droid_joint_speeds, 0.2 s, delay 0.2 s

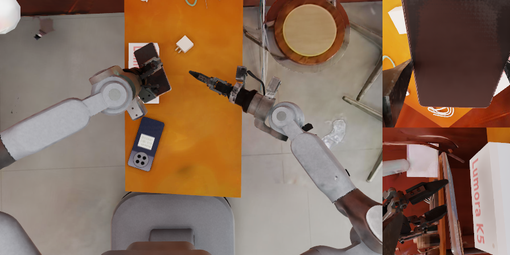R joints -7 25 -47 93 140 -26 -16, 558 -102 164, 47 86 -21, 7 -28 -96, 88. L joints -39 -60 78 -95 10 2 53, 591 34 136, 43 -21 -88, -35 86 -38, 73. Camera 338 -90 1254, 6 0 -100, -1 -100 0

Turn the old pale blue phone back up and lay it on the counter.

[-0.03, 0.02, 0.00, 0.03, 0.15, 0.06, 0.04, 0.00, 0.27, 0.39, -0.09, -0.24, 0.11, 0.09, -0.66, 0.63]
